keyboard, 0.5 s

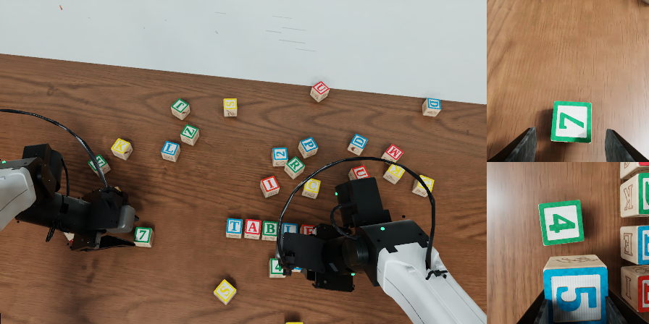R 134 715 169, -36 93 12, 8 -9 99, 29. L -192 726 229, 70 71 -1, -4 3 -100, 48. Camera 777, 2 89 46, 100 -3 0

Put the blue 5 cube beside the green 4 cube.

R> f16 s1 k2 x11 L> f16 s1 k1
